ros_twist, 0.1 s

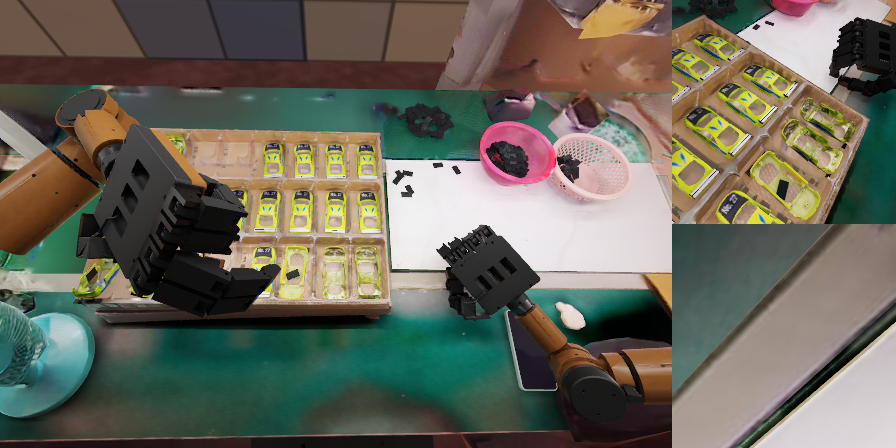R 416 -268 10, 32 -1 -95, -95 -3 -32, 13, tips -96 -83 139, -84 -96 137, -54 -105 136, -37 -90 43, -19 -109 34. L 305 167 357, 1 -49 -87, -26 -84 47, 67, tips -95 70 152, -115 139 154, -91 159 152, -37 90 43, -19 109 34. Camera 180 44 776, 41 -4 -91, -3 -100 3

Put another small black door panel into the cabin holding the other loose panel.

right_twist: {linear: {x: -0.009, y: 0.000, z: -0.003}, angular: {x: 0.00, y: 0.00, z: 0.00}}
right_gripper: {position: 0.012}
right_thumb: {thumb_x: 0.000, thumb_y: 0.000, thumb_z: 0.000}
right_index: {index_x: 0.000, index_y: 0.000, index_z: 0.000}
right_middle: {middle_x: 0.000, middle_y: 0.000, middle_z: 0.000}
right_ring: {ring_x: 0.000, ring_y: 0.000, ring_z: 0.000}
right_little: {little_x: 0.000, little_y: 0.000, little_z: 0.000}
left_twist: {linear: {x: 0.000, y: 0.000, z: 0.000}, angular: {x: 0.00, y: 0.00, z: 0.00}}
left_gripper: {position: 0.066}
left_thumb: {thumb_x: 0.000, thumb_y: 0.000, thumb_z: 0.000}
left_index: {index_x: 0.000, index_y: 0.000, index_z: 0.000}
left_middle: {middle_x: 0.000, middle_y: 0.000, middle_z: 0.000}
left_ring: {ring_x: 0.000, ring_y: 0.000, ring_z: 0.000}
left_little: {little_x: 0.000, little_y: 0.000, little_z: 0.000}
